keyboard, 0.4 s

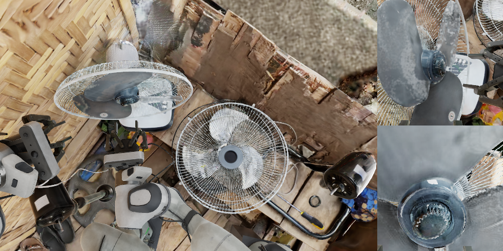R -214 1036 151, -9 25 96, 100 0 10, 68. L -323 767 92, 31 85 43, 29 34 -89, 39. Camera 1469, 0 99 14, 100 0 0

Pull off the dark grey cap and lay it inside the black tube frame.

R> a1 f8 w33 i5 L> d1 f2 s1
